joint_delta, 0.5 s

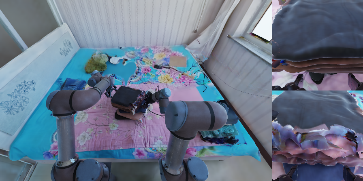R joints 89 -74 123 -157 -55 120, 542 -34 113, 26 56 -79, 91 -42 0, 88. L joints 87 -49 74 -99 -125 -62, 666 246 95, -26 -56 -79, -91 42 0, 88. Camera -113 25 985, 69 0 -72, -2 -100 -2

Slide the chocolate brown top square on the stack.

R519514510458490534500 L495486541476501505500
